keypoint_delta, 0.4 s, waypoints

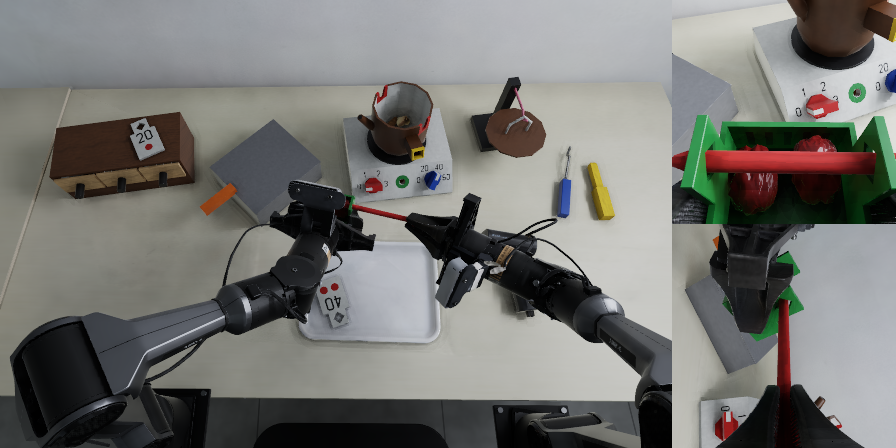R 104 650 295, -80 19 57, 13 -86 48, 7. L -27 682 334, 19 59 78, 97 2 -25, 68. Camera 855, -3 91 41, 100 3 0

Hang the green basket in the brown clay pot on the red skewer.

R500500500501493503499506496 L514500496496499501505501498
